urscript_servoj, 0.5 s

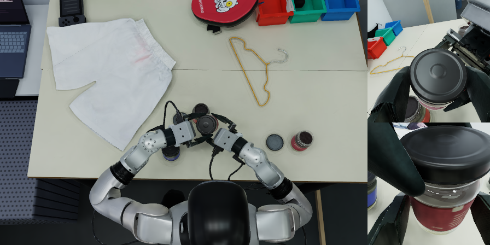R joints -12 -35 27 -38 11 34 17, 292 -8 146, 65 73 -22, 75 -55 38, 58. L joints -28 54 -28 -30 -41 22 -30, 276 3 192, 36 -91 -20, -92 -30 -25, 55. Camera -17 58 1109, 31 1 -95, -1 -100 -1
servoj([-0.2037, -0.6038, 0.4648, -0.6628, 0.1999, 0.5899, 0.2942]) # right
rq_move(75) # right
servoj([-0.4901, 0.9440, -0.4851, -0.5273, -0.7180, 0.3803, -0.5194]) # left
rq_move(84) # left

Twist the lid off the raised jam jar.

servoj([-0.2004, -0.5999, 0.4859, -0.6881, 0.1707, 0.6112, 0.2685]) # right
rq_move(203) # right
servoj([-0.4998, 1.0022, -0.4135, -0.5764, -0.8106, 0.4332, -0.5240]) # left
rq_move(211) # left
